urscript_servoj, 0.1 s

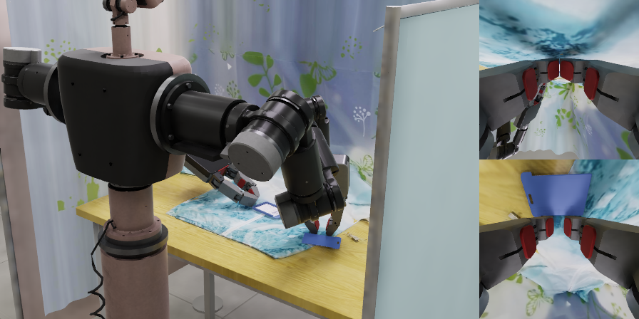R joints -61 96 -138 104 8 -109 30, 493 -226 18, 33 12 -94, -36 93 -1, 26. L joints 7 98 -116 8 -36 64 -90, 535 37 19, 15 -85 -50, 98 18 -1, 3. Camera -843 -989 752, 74 59 -33, 62 -78 0
servoj([-1.0729, 1.6680, -2.4153, 1.8207, 0.1420, -1.9044, 0.5311]) # right
rq_move(191) # right
servoj([0.1224, 1.7052, -2.0315, 0.1384, -0.6211, 1.1213, -1.5719]) # left
rq_move(247) # left

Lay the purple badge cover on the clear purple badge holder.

servoj([-1.0712, 1.6707, -2.4161, 1.8194, 0.1419, -1.9107, 0.5362]) # right
rq_move(192) # right
rq_move(248) # left
